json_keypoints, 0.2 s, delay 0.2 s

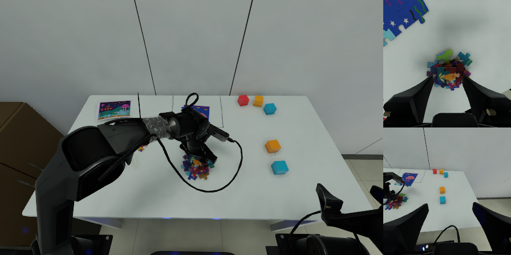R 106 -334 251, 84 -15 -51, -10 -99 13, 100. L 290 -14 48, -3 -3 -100, -62 -78 4, 65. Camera 9 0 617, 60 1 -80, 0 -100 -1
{"right": {"points": [5.0, -315.7, 312.3, 112.3, -275.2, 242.8, 100.4, -393.3, 258.8]}, "left": {"points": [293.4, -10.5, 167.9, 263.3, -47.1, 49.8, 316.4, 19.2, 46.3]}}

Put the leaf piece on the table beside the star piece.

{"right": {"points": [5.0, -315.7, 312.3, 112.3, -275.3, 242.8, 100.4, -393.4, 258.9]}, "left": {"points": [291.4, -12.5, 170.1, 262.0, -48.4, 51.4, 316.1, 18.2, 48.9]}}
